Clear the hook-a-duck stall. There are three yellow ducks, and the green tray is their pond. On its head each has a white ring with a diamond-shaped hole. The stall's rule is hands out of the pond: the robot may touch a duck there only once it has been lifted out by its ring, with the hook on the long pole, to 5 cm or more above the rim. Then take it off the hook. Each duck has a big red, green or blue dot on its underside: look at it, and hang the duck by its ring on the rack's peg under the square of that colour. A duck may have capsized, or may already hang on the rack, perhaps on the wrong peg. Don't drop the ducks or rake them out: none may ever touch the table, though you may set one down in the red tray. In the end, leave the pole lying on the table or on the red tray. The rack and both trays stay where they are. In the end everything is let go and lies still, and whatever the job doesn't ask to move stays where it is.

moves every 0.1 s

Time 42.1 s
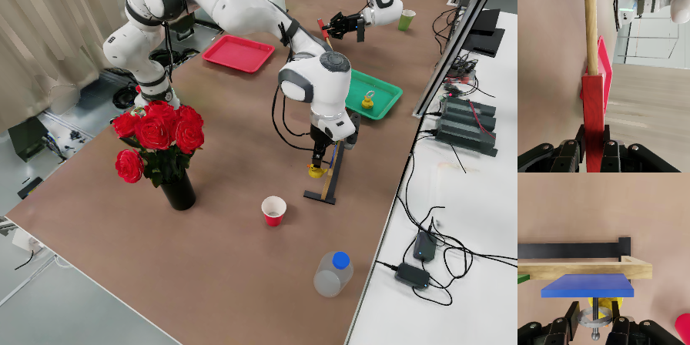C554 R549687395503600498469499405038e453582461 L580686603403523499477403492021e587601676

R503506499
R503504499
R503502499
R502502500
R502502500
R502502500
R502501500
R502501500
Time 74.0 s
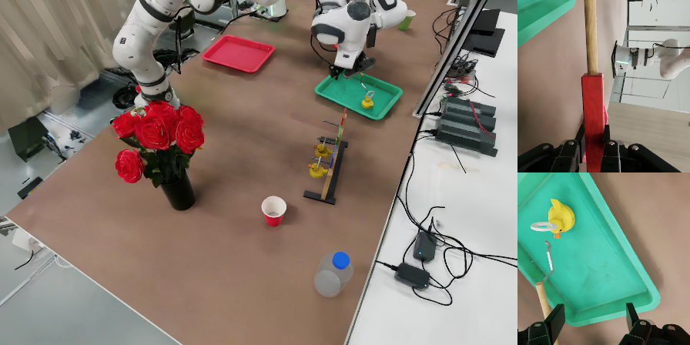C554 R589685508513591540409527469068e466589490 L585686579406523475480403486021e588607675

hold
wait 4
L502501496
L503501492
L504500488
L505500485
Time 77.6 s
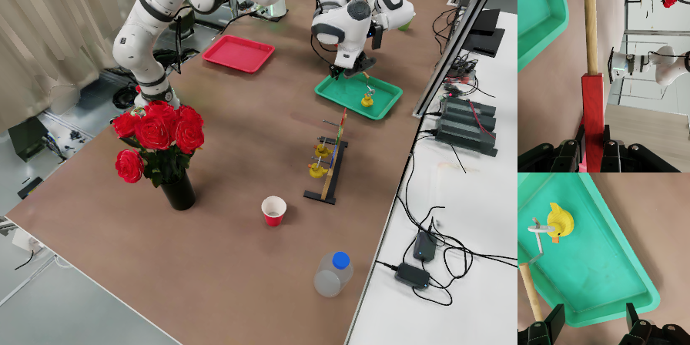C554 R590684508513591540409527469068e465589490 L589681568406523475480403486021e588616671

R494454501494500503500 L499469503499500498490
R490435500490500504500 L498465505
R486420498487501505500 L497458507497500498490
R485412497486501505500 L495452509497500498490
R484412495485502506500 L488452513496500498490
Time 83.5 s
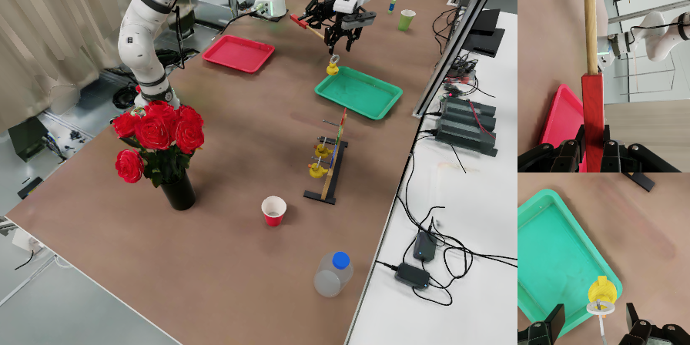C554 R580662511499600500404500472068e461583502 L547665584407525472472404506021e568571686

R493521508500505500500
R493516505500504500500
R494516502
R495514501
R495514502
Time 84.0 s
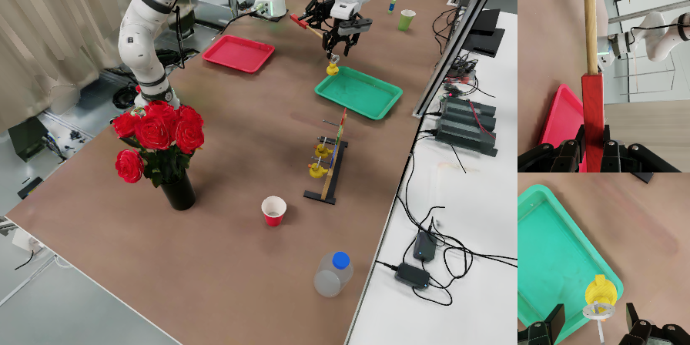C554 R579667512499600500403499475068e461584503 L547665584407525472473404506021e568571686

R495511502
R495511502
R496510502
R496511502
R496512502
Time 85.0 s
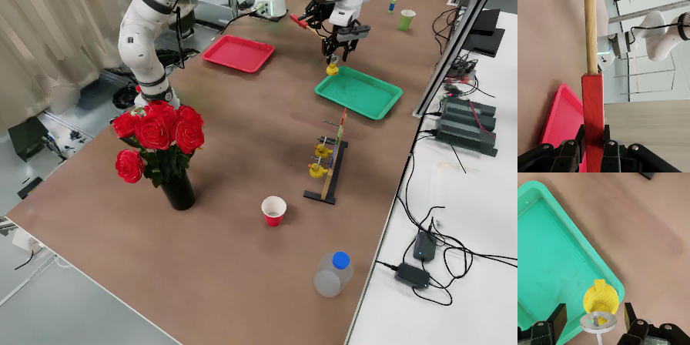C554 R579673512499600500403499475065e462584503 L547665584407525472472404506021e568571686

R495501502500500499460
R494500501500500500460
R495498499500501500460
R496497499500501500461
R497497499500501500462
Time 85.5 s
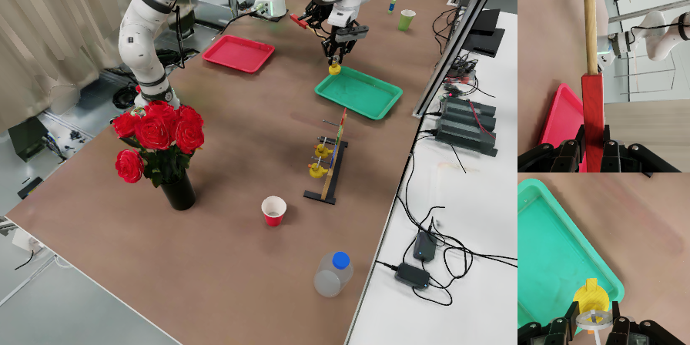C554 R579673512499600500403499475038e461583504 L547665584407525472472404506021e568571686

R498498499500500500462
hold
hold
hold
hold
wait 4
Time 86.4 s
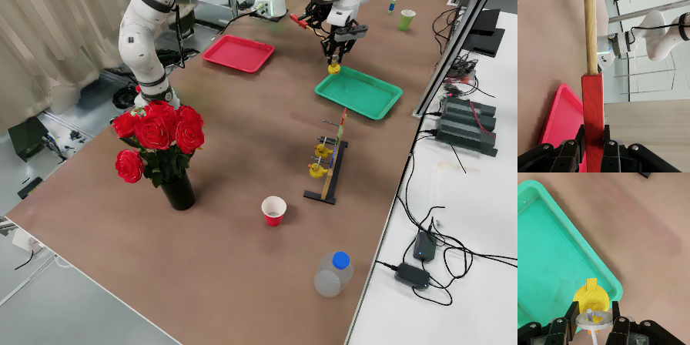C554 R578673512499600500403499476038e460582504 L547665584407525472472404506021e568571686

R501497501
R502494501
R502491501
R502487501
R503487496
R504488492
R504490487
R504492485
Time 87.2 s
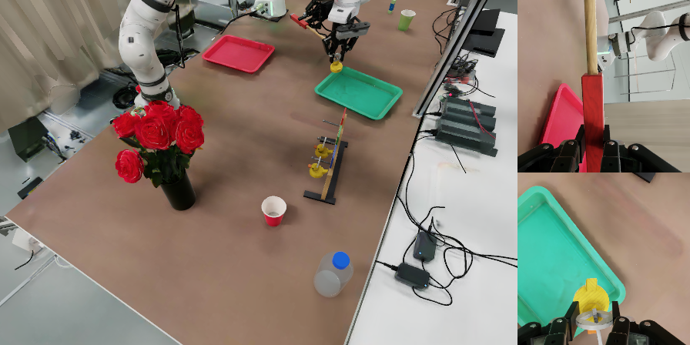C554 R579670511501600499403501476038e460582503 L547665584407525472472404506021e568571686

R504493484
R505494484
R507494480
R509494477
R507496472496498504490 L496500512
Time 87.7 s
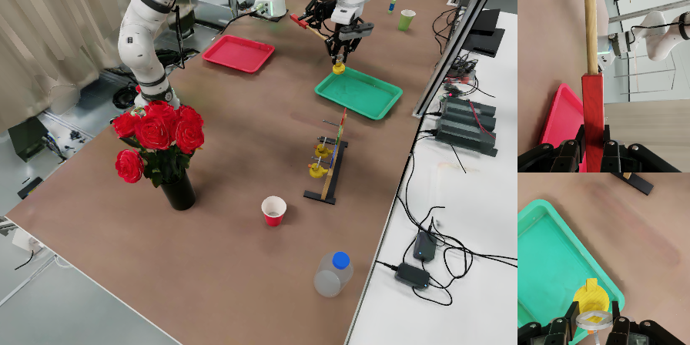C554 R581668504501600499403501476038e460583502 L547665585407525472472404506021e568571686

R504498467492496506490 L491500524
R494502468484492509490 L489504541502500495490
R486505468476489511490 L489506555503499491490
R480507470470487512490 L495512561507498481490
R477506473468486513490 L502519561510497473490
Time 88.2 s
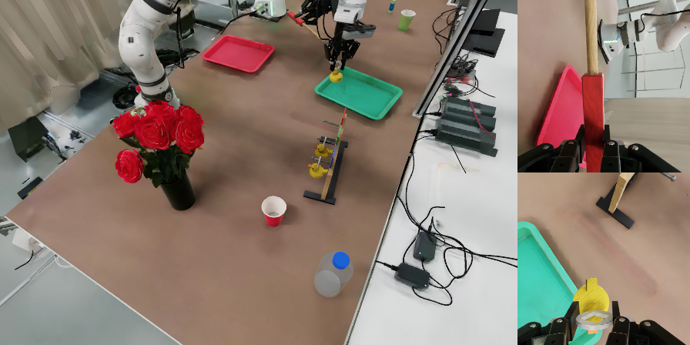C554 R576669494492597479406485468038e462585504 L544668598410534474465406500021e561564691

R475505473467486513490 L506523559512497467490
R473504470467486514490 L507524558513497465490
R472504468467486514490 L508525557515497465490
R471503467467486514490 L508526556515497464490
R471502467467486514490 L508526555515497464490
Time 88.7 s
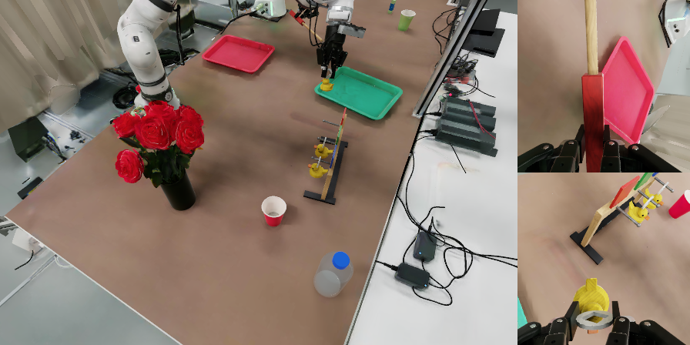C554 R568672486486582445415461464038e461587513 L548676615428566480435425487021e542553703

R470500468467486514490 L508526554515496464490
R470499469467486514490 L509526554515496464490
R471498470467486513490 L510526554515497464490
R471498471466486513490 L512525554515497464490
R472497472466487512490 L513525554514497464490
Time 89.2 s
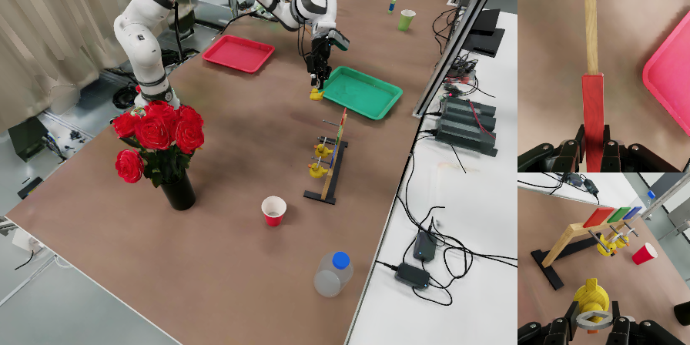C554 R555675475487549414432432471038e457587523 L550687635465594496410465472021e520550714

R473497474466486511490 L513533549513497467490
R475497475466486511490 L513541544511498470490
R477496478469486510490 L510548530508499478490
R480495480471487509490 L508552518504500487490
R487493485476489507490 L506548506502500494490
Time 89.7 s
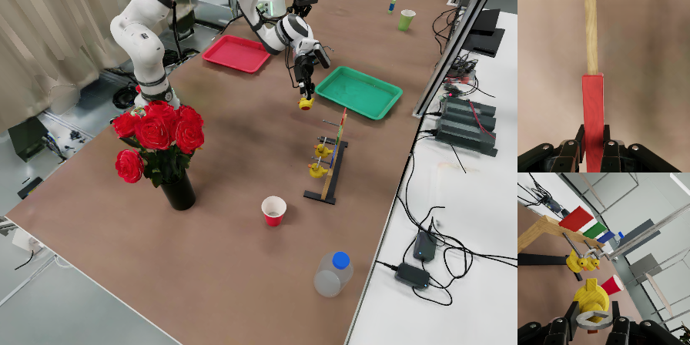C554 R544677466497515401447416489038e455590530 L554701649496600507405498468021e512551715

R492491489480491505490 L503544499
R499490495486493502490 L499538493
R504489499490495500490 L496534490
R508489502493496499490 L495528489
R509489503495496499490 L494523488498500503490
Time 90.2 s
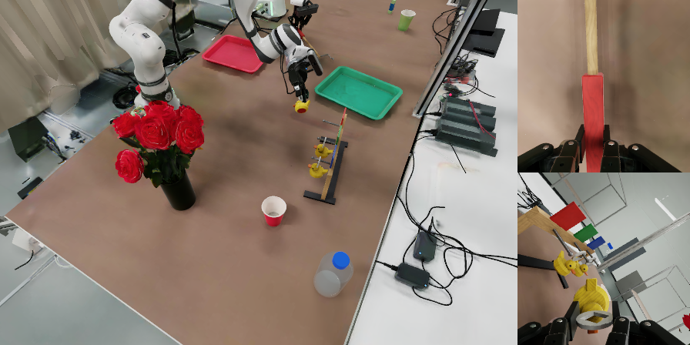C554 R541678463501504400451413496038e454592533 L555713652498600509405501467021e527551705

R510490503495497499490 L494519486497500503490
R509490504495497499490 L494515485497501502490
R507493504496498498490 L494510485497501502490
R506496504498498499490 L495506485497500502490
R504499503 L497504486497500502490
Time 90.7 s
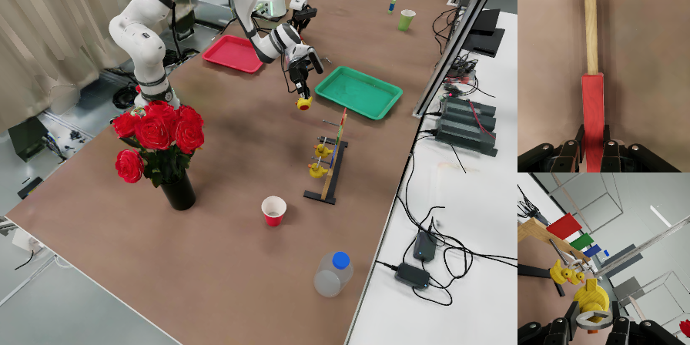C554 R543675464503500400450413499038e453592534 L554717652497600509405500467021e535552702

R503501502 L499502486497500502490
R502502501 L499502487
R501502500 L499502487
R501502500 L498502489
R501502499 L497502492
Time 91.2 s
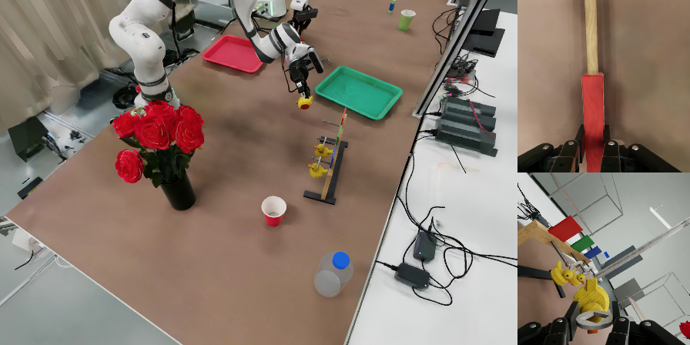C554 R543675464504499400450413499038e454592534 L555718649496600507406498467021e538553701

R500501498 L497501495
L498500498
hold
hold
L501499502
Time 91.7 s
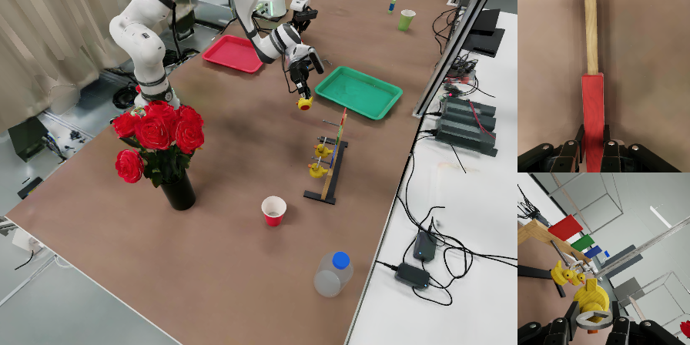C554 R543675464504500400450413499038e454592533 L554718648494600506405497468021e539553701

L501499502
L501499502
L501499502
L501499502
L501499502
L501499502
R499501497507499500490 L501499502501500499540
R497503494514499501490 L501499502501500499540
R495506490524498501490 L501499502501500499540
R491508486532497503490 L500500502501501499531
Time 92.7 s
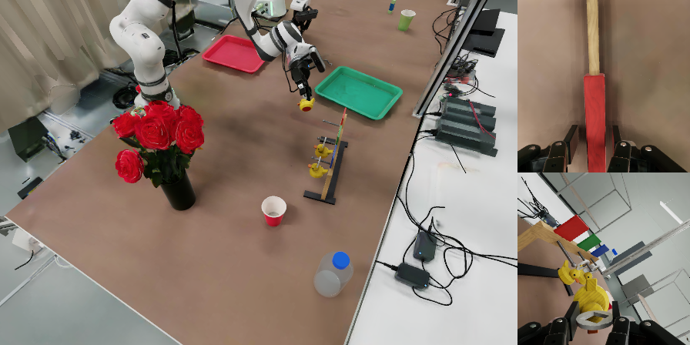C554 R545676463505509401450414489038e453588530 L554718648495600506406497467045e538553701

R486508485537496504490 L499491502501501499522
R482508486540496504490 L499482503501501500512
R479509488540496504490 L500472503
R477511491541496505490 L502465503
R476513494541496505490 L503455498500503498500
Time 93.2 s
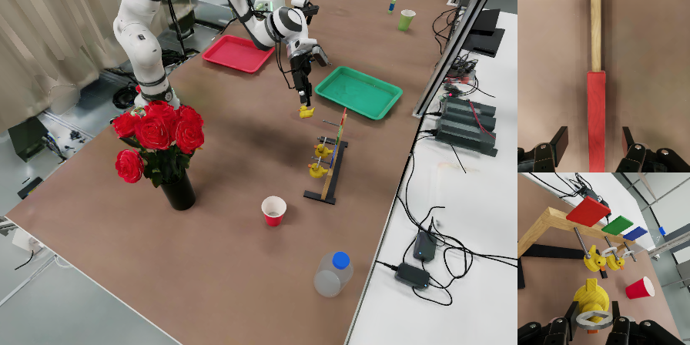C554 R544678455508550414454425452038e445569512 L554711648495600507406497465062e526552705

R477513496540496504490 L503448493500503498500
R479512497539495503490 L504442488
R480511498539495503490 L504437483499503501500
R482511498539495503490 L502442482499503502500
R484509498538495502490 L499448483498503503500
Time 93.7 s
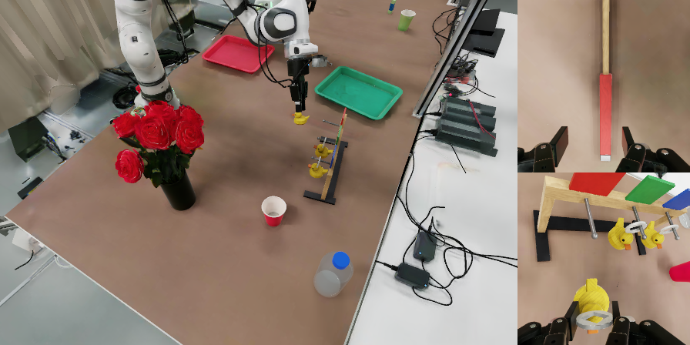C554 R539681450508584446460453421038e436560496 L557692645500600508406502466062e506552717

R486508497537495501490 L496460486498502504500
R488508496537495500490 L494469488498502505500
R498508494534495500490 L493480491499503506500
R508507490532495499490 L492489493499503506500
R525506487523497499490 L491494494499503506500
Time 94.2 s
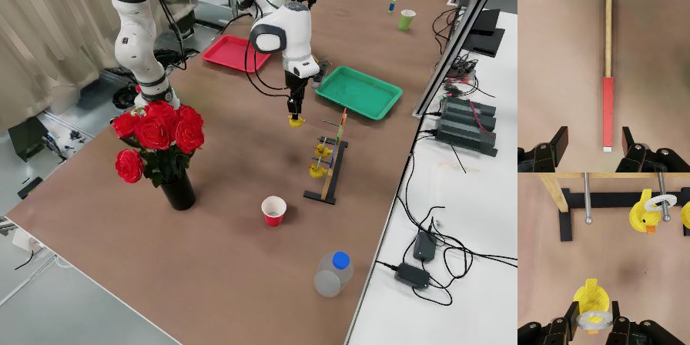C554 R536683446507599487465490407038e434559487 L558683643501600508406504466062e500554722

R538507486515498499490 L491497495499503506500
R547509487508499500490 L491497495499503506500
R550512489504499500490 L492497494499503506500
R545513490 L493498494499502505500
R538512490 L495499495499501504500
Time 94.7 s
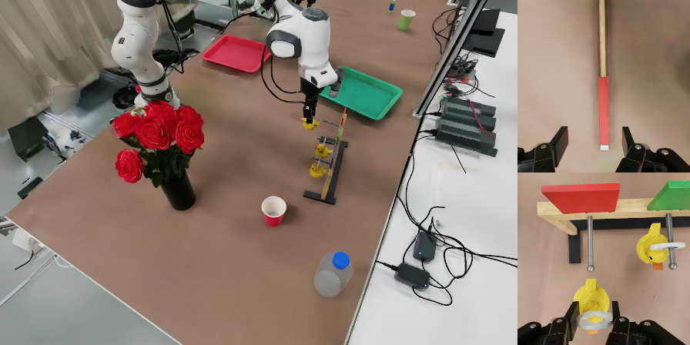C554 R549683442508600495467498406038e443565483 L557682642498600507405500468062e500554722

R526510492 L496501497
R516508494 L498502498
R509507497503501501490 L499502499
R506506499503501500490
R505505500503501500490
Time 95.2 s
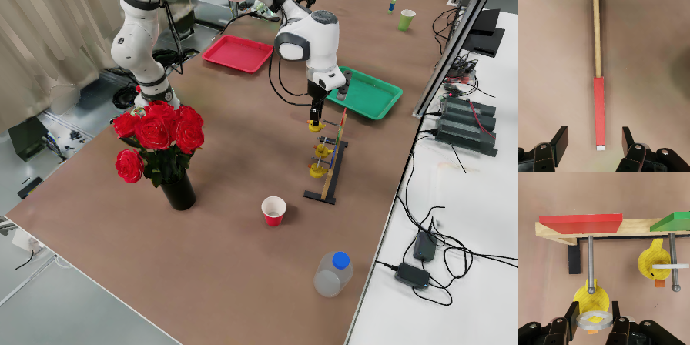C554 R554684440507600495467498406038e447568482 L556683641495600507405498468062e502553721

R504505500
R503505499
R502504498
R501502498
hold
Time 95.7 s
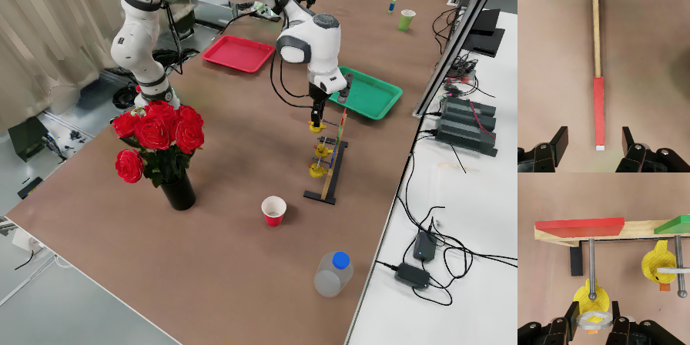C554 R555686440507600498467500406038e448570482 L556683641495600507405498468062e502553721

hold
hold
hold
hold
hold
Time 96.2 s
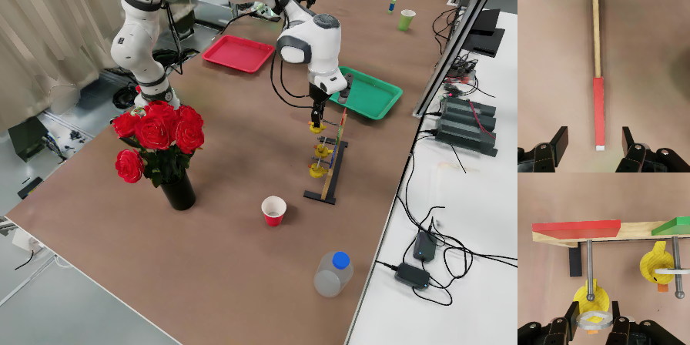C554 R555686440507600497466500406038e448570482 L556683641495600507405498468062e502553721

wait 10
R503501500
R507502500500499499490
R511503499
R515504498
R519505496
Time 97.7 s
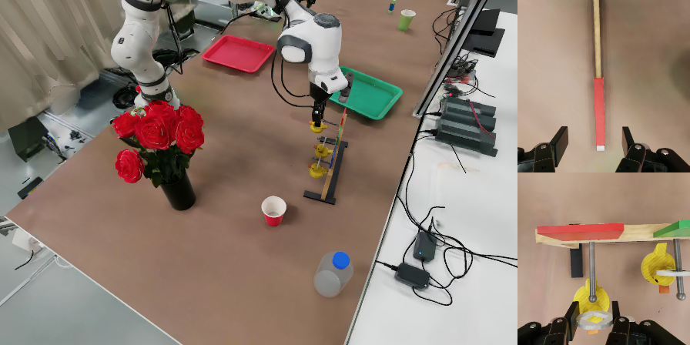C554 R555686440508600497467500406038e449570482 L556682641495600507405498468062e502553722

R522506494
R523507493
R523507492
R519507493
R517507493
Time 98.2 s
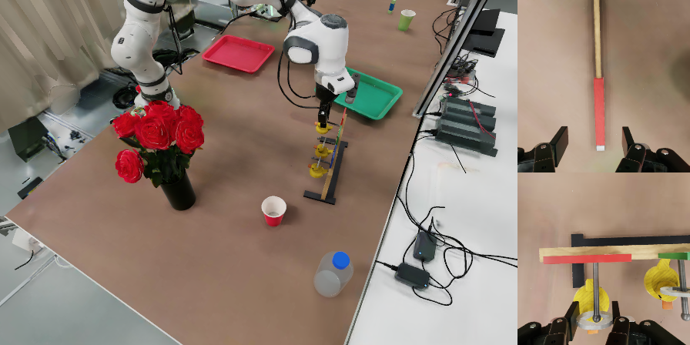C554 R560686439508600497467500406038e452573482 L556682641495600507405498468062e502553722

R516508493
R516507493
R514510494
R512512495
R509512496
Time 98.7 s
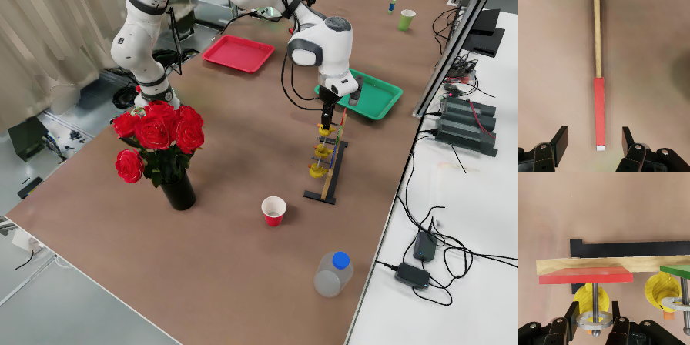C554 R563688438508600497467499406038e454576481 L556683641495600507405498468062e502553722

R508510496
R508507496
R508505497
R508505497
R508505497
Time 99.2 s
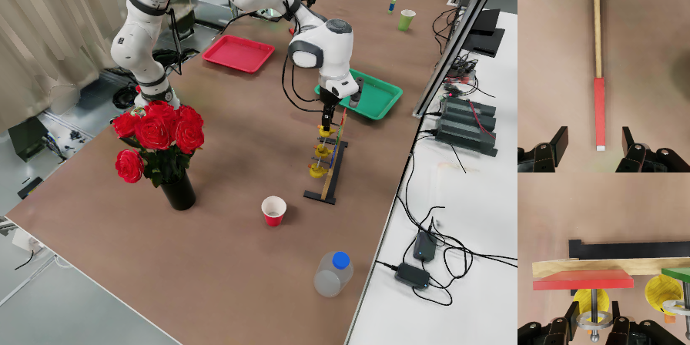C554 R564689438508600497467499406038e455577481 L556683641495600507405498468062e502553722

R507505498
R505504498
R503502499
hold
hold
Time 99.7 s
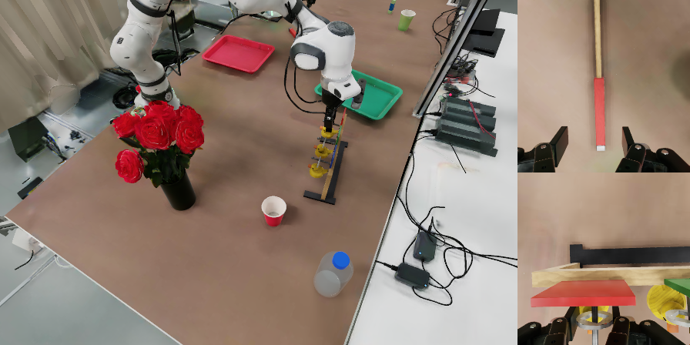C554 R566690437508600498467500405038e456578480 L556683641495600507405498468062e502553722

R498501500
R498501500
R498501500
R498501500
R498501500
R498501500
R498501500
R498501500
R498501500499500500530
R498500500499500500530
R498500500499500500530
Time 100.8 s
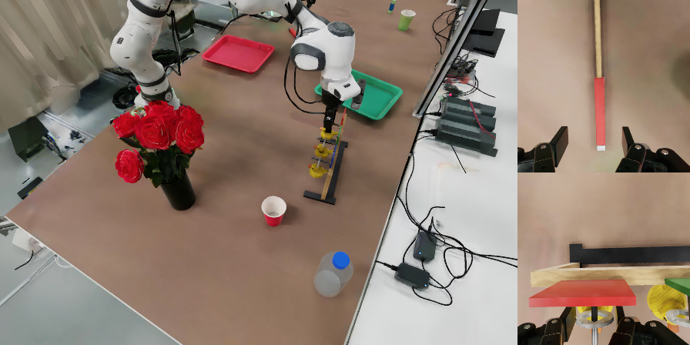C554 R565690437508600498467500405050e457578480 L556683641496600507405498468062e502553721

R499498500499500500522
R500494500499500499513
R500492500499500499505
R498481500
R496470501
